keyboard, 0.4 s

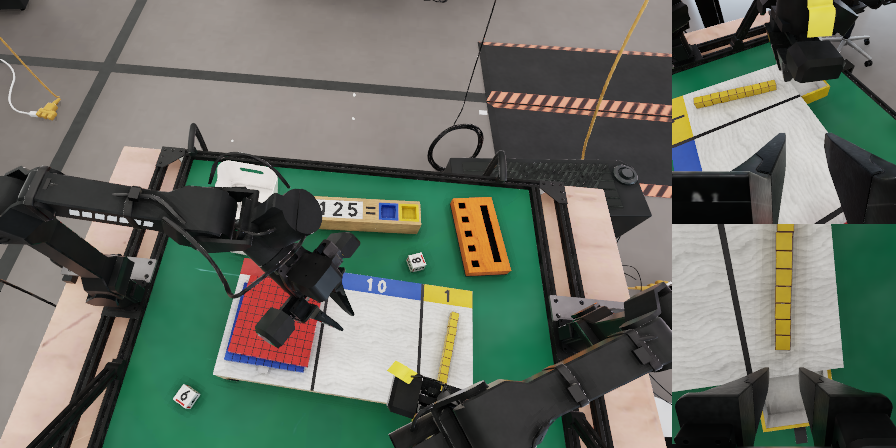R 186 699 31, 6 99 15, 96 -1 -29, 25. L 18 581 139, 66 56 -49, -59 -1 -81, 23. Camera 824, 2 89 45, 100 -2 0

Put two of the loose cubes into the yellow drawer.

R> d4 r1 w16 e1
